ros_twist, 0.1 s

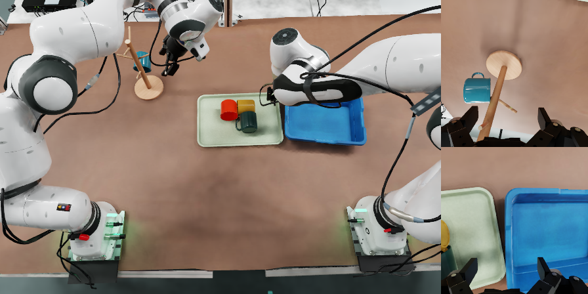R 417 -218 134, -3 -22 -98, -12 -97 22, 89. L 555 268 218, 1 61 -80, -99 -13 -11, 89. Camera -116 36 1043, 37 1 -93, -2 -100 -2

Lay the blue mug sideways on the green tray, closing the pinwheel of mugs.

right_twist: {linear: {x: 0.000, y: 0.000, z: 0.000}, angular: {x: 0.00, y: 0.00, z: 0.00}}
right_gripper: {position: 0.089}
left_twist: {linear: {x: 0.072, y: 0.032, z: -0.029}, angular: {x: 0.21, y: 0.00, z: -0.05}}
left_gripper: {position: 0.089}
